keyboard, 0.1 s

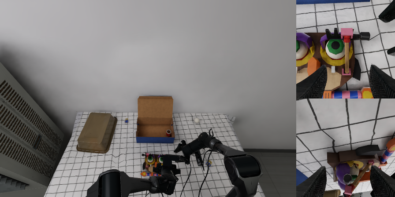R 181 864 327, -59 80 -9, -2 -13 -99, 54. L 105 848 268, 8 81 58, 100 -3 -8, 53. Camera 936, 0 73 69, 100 0 0

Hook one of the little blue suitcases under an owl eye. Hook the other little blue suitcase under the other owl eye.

R> d9 f2 s1 i1 q2 l1 L> a7 r9 w10 q1
